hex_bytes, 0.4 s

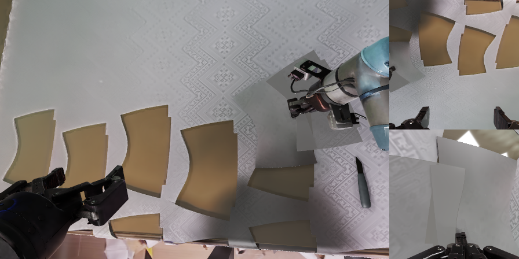R 119 788 205, -41 91 -5, -90 -41 -12, 0. L -231 368 21, -1 87 49, -100 -1 0, 88. Camera 806, -20 96 20, 98 21 0

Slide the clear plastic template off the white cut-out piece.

7B575A7B5800800800FFF800800800800800800000
